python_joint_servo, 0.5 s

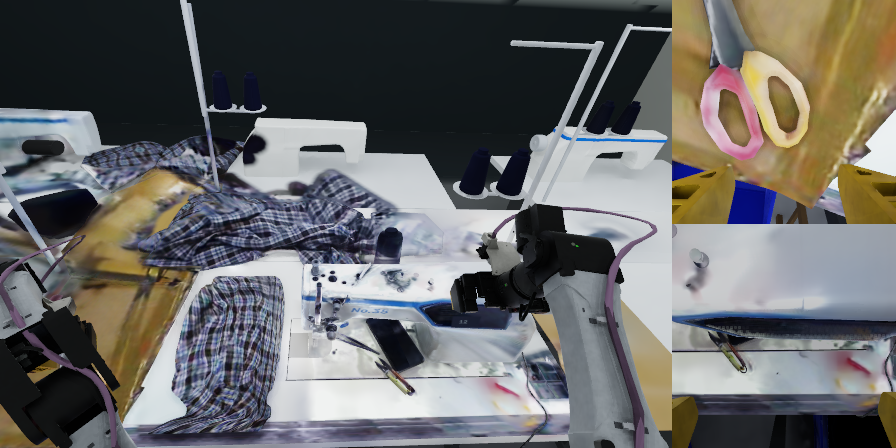R joints -12 76 97 -84 -7 -11, 270 -287 303, 46 3 -89, 2 -100 -2, 94. L joints 48 112 101 -73 4 21, 269 537 137, 11 4 -99, 45 -89 2, 54. Camera -140 36 787, 80 -6 -60, -4 -100 4
right.servo_j([-0.215, 1.329, 1.688, -1.465, -0.122, -0.199])
right.gripper.move(0.094)
left.servo_j([0.845, 1.950, 1.756, -1.273, 0.062, 0.370])
left.gripper.move(0.054)

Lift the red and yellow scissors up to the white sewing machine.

left.servo_j([0.867, 2.137, 1.882, -1.329, 0.003, 0.200])
left.gripper.move(0.044)
